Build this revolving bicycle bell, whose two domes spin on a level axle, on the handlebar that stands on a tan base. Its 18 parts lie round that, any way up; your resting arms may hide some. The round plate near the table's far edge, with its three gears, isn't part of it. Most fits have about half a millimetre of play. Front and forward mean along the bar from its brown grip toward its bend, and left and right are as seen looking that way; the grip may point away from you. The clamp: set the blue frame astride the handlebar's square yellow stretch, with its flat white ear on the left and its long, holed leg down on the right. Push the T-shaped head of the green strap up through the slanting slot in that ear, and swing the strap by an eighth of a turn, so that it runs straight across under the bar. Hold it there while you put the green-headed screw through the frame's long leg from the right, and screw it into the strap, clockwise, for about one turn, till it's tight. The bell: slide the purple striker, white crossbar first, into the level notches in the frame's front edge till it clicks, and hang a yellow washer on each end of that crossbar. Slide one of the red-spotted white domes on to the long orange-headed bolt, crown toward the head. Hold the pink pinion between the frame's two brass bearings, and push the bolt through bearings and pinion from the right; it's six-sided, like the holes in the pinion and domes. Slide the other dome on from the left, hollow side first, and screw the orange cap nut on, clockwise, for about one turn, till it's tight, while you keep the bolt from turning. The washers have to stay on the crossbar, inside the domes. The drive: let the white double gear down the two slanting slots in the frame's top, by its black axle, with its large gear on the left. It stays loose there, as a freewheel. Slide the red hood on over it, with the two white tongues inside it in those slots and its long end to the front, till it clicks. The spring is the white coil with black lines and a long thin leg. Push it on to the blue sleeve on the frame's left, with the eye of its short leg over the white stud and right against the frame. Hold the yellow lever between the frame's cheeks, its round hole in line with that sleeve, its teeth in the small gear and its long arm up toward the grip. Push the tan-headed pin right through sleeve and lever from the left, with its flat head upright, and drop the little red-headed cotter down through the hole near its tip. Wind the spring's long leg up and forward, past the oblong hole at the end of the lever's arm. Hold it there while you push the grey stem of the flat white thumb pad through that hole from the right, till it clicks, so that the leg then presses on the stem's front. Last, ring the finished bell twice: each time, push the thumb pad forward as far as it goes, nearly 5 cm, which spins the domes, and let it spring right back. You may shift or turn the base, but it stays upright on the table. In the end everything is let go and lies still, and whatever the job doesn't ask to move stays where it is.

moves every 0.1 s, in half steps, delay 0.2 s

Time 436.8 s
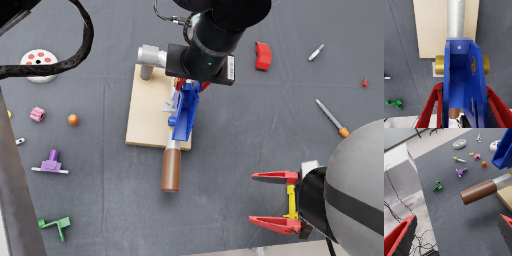C566 R553616263408538514527533590073 L527616310500600500600500495031

L498508500
L498510500
L498510500
L498506500
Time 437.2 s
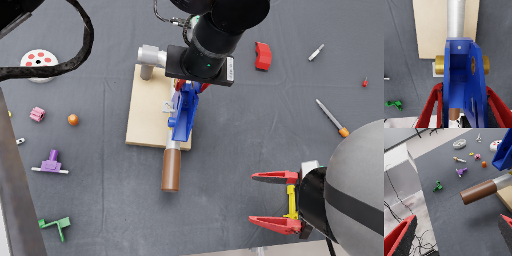C566 R553616263408538514527533590073 L527617310500600500600500495031

L498504500
L498504502
L498504502
hold
hold
